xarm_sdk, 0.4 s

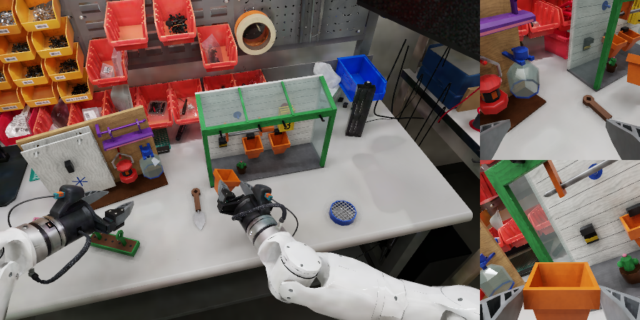R 532 13 108, 92 36 -13, 27 -85 -46, 55. L 471 277 163, 75 -49 -44, -53 -85 5, 72. Camera -8 10 774, 69 -3 -73, -8 -100 -3
right.set_servo_cartesian([531.6, 13.5, 107.9, -105.5, -61.6, -54.7])
right.set_gripper_position(560)
left.set_servo_cartesian([471.2, 277.2, 163.4, 173.5, -63.4, -26.0])
left.set_gripper_position(733)

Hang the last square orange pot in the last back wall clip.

right.set_servo_cartesian([558.9, 8.3, 103.6, -126.0, -69.8, -38.0])
right.set_gripper_position(141)
left.set_servo_cartesian([435.1, 323.1, 131.7, 175.5, -62.3, -20.2])
left.set_gripper_position(850)
